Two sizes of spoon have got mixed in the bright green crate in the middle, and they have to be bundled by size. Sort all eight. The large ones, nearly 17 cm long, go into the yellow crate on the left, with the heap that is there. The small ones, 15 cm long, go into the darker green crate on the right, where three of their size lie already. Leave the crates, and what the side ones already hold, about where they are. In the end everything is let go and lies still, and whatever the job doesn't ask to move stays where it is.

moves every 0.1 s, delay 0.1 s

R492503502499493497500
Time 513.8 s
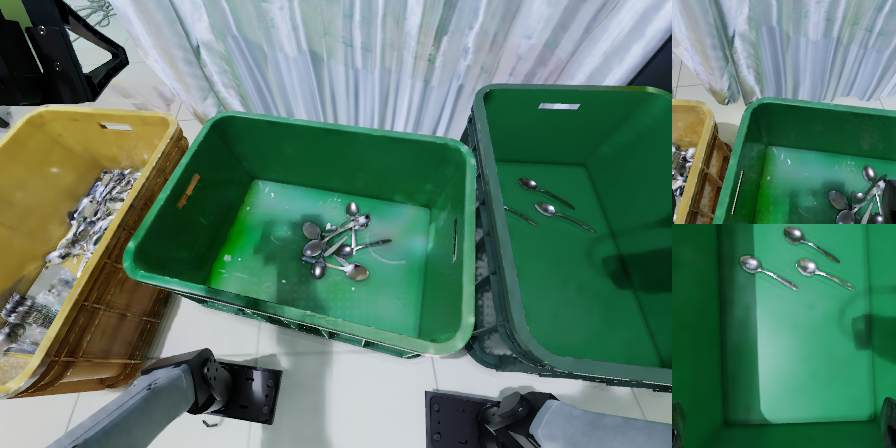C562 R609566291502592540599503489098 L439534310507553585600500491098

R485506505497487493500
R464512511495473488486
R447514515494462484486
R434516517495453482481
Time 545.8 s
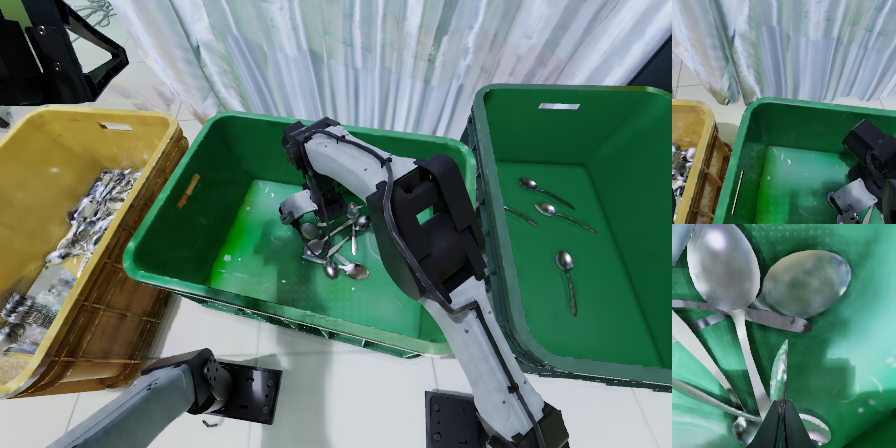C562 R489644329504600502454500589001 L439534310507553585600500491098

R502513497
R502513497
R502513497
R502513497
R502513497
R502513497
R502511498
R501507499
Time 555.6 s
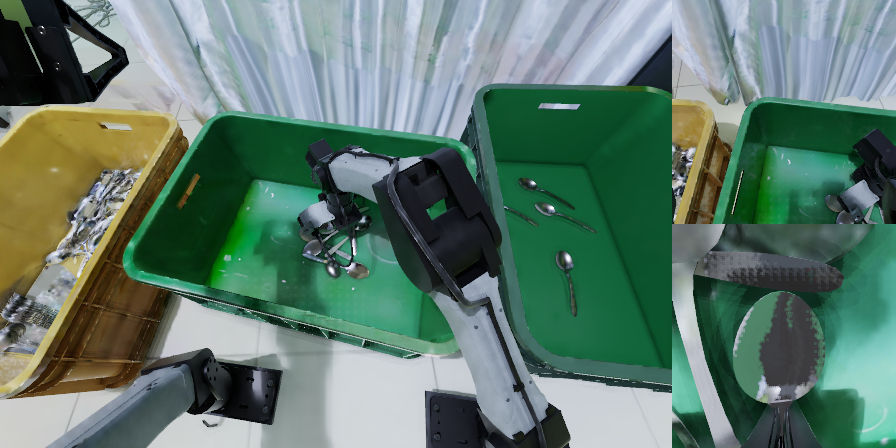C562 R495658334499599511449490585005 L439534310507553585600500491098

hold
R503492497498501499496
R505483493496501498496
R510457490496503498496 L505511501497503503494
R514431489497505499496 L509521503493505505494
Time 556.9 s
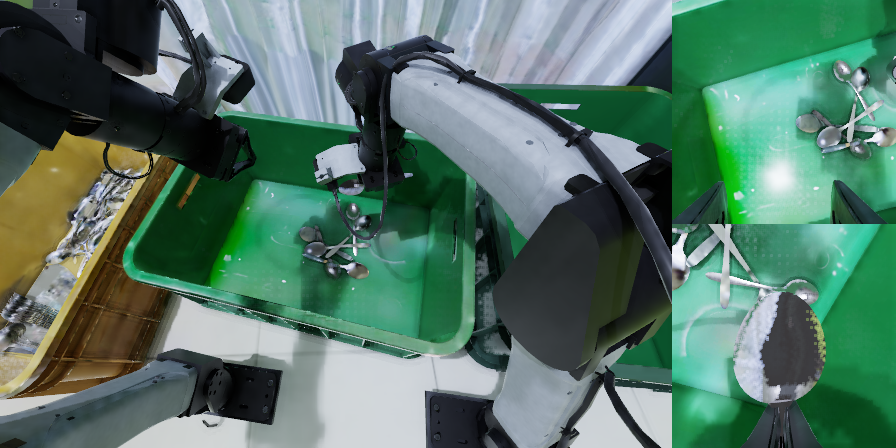C562 R515605327497599517476483596005 L465576316519586547586509450046

R575441467503550509496 L546585510476522518484
R579451467504556510496 L547584508476521517491
R579469465502559511496 L544578509478519515495
R576480465502559511496 L541570512481516512500
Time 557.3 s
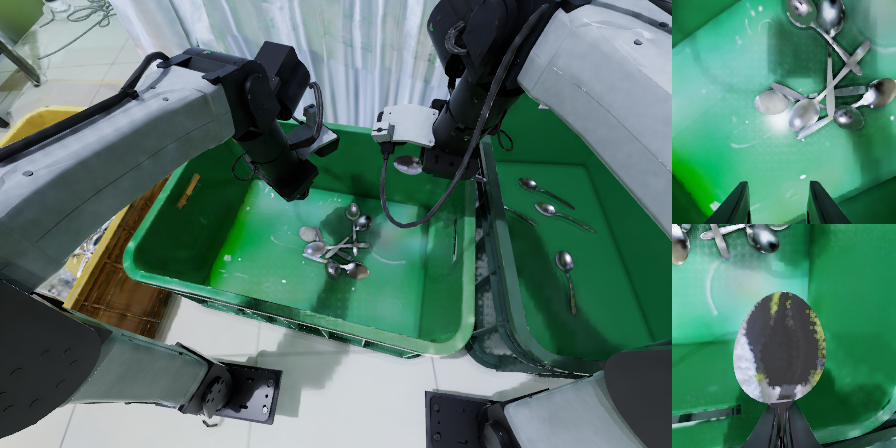C562 R539588319499598521525480595005 L482605320510598516570504429028

R573489466502560510496 L529555512489511508500
R569493468502559510496 L519545509494507505500
R567496469503559509496 L506530500496504504500
R567498470504558508496 L500522496496502503500
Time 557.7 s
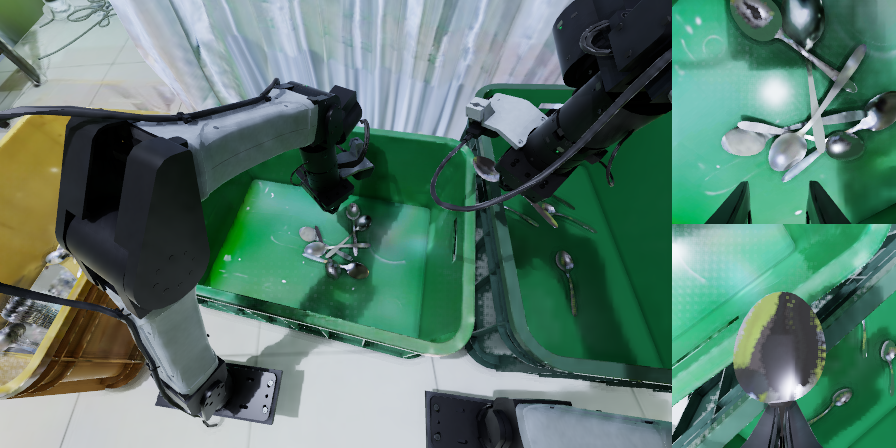C562 R565587308503598519576485563005 L492624324504600503561500421028

R563502472504554507496 L497515494496501503500
R559504475504549506496 L495512491496501504500
R546504481504539504496 L494511490495501504500
R535503487504530502496 L494510490495501504500
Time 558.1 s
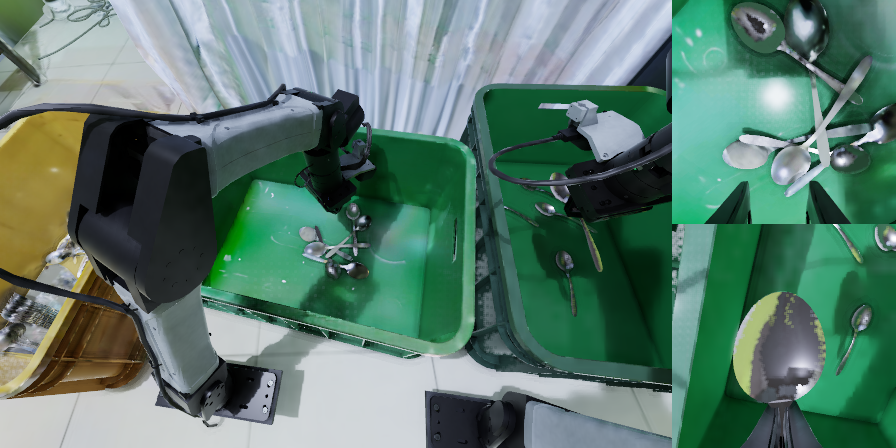C562 R585590298506599513599492514005 L493626326505600504561500421028

R523501492504520501496 L495510490495501504500
R518501495504515500496 L495510490495501504500
R512500497503510499496 L495510490495501504500
R508499500504507499496 L494510489495501504500
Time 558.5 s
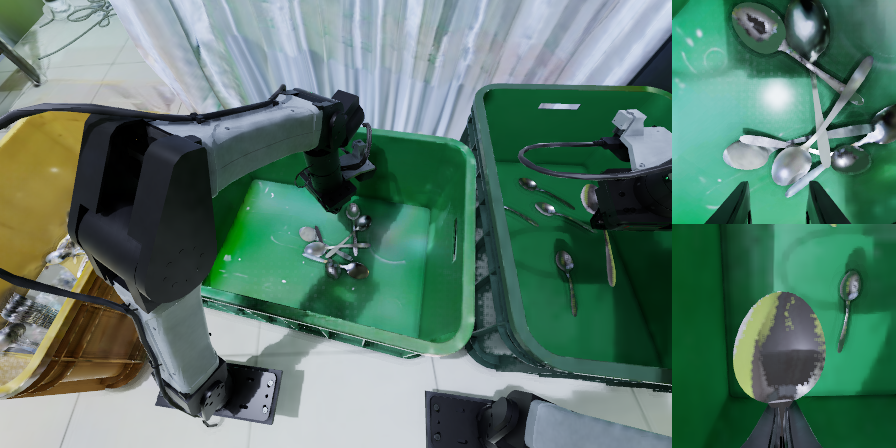C562 R592592294506599512600495494005 L493626326505600504561500421028

R505497501504504499496 L494510489495501504500
R505497501504503499496 L495508490495501504500
R505497501503503499496 L496506492496501503500
R504497501503503499496 L496505492496501503500
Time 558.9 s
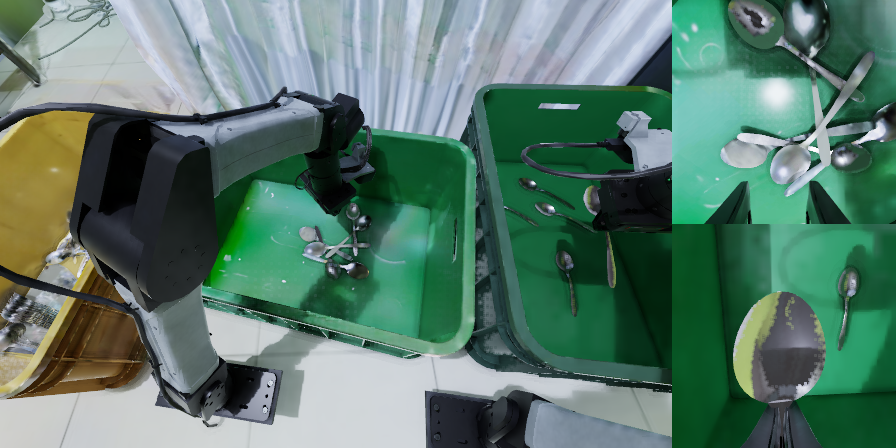C562 R593592294506599512600495492005 L493627325504600503561500421028

R504497501504503499496 L496505492496501503500
R504496501504503498496 L496505492496501503500
R504496501504503498496 L496505492496501503500
R504496501504503498496 L496505492496501503500
R504496501504503498496 L496505492496501503500
R504495501504503499496 L496504493496501502500
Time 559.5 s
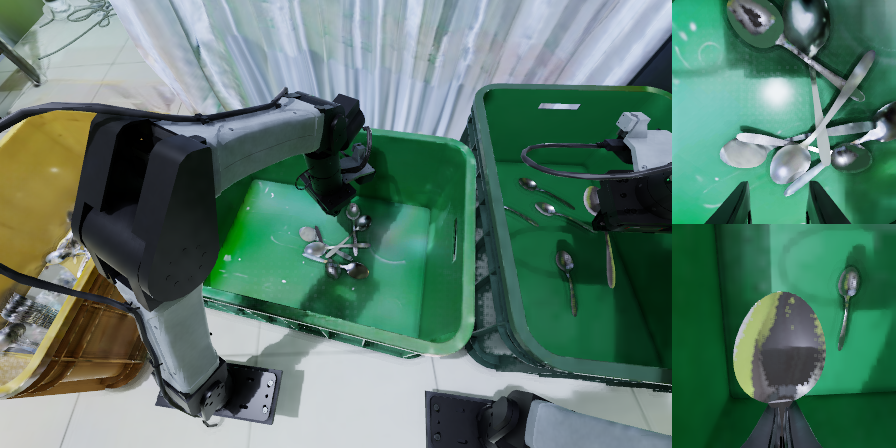C562 R593593294506599511600495492005 L493627325503600503561500421028

R503495501504502499496 L497502494497501502500
R503494500503502499496 L498501496
R501494500503501499496 L498500498
R501494500503501499496
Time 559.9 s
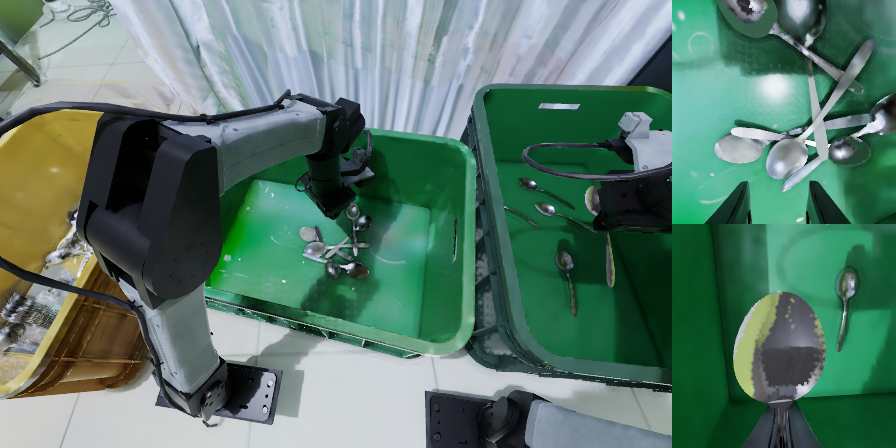C562 R594593294506599512599495491005 L492628323502600500560499420028

R501494500503501499496
R501494500503501499496
R501494500503501499496
R501494500503501499496
R501495500
R500496500
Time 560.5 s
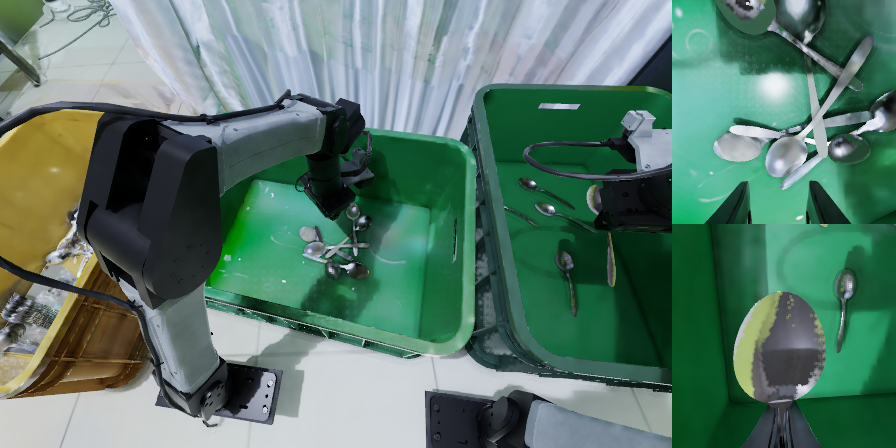C562 R594592294507599513599494490005 L492628323501600500560499420028

hold
hold
hold
R507510505501499499496 L506500499500507499500
R514520510503499497496 L512501497500515499500
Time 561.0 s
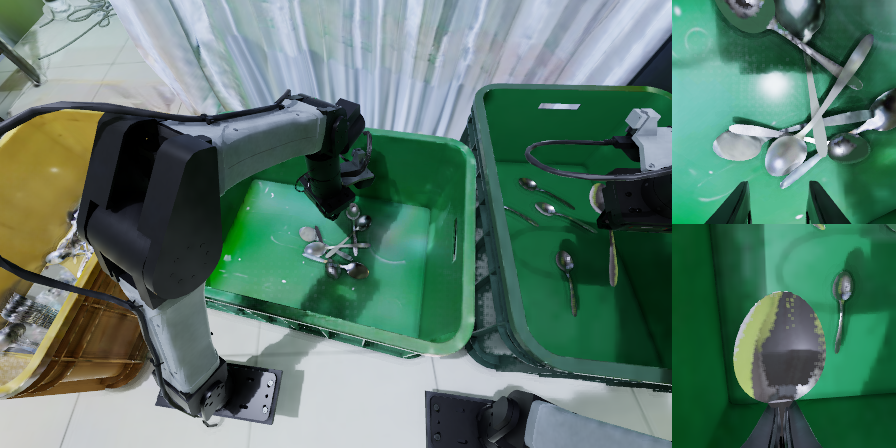C562 R594592294508599514599494489005 L492628323501600499559499420028

R525546512501498497496 L527504492501529499505
R534566514500497497496 L540506488502541499505
R539582511498497498496 L553516489504543497508
R540590510496497499496 L559524493506540496505
